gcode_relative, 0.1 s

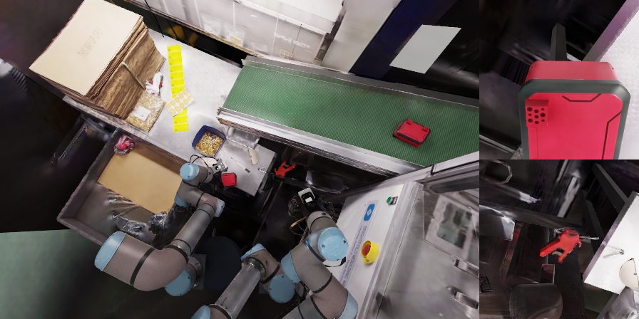R 368 -280 1176, 48 -1 -88, 1 100 0, 88. L 485 58 820, 6 -49 -87, 99 13 -1, 88. Camera 274 -37 2114, 24 2 -97, 6 -100 -1

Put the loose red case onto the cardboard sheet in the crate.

T2 G91 G1 X0.3 Y0.0 Z-2.2
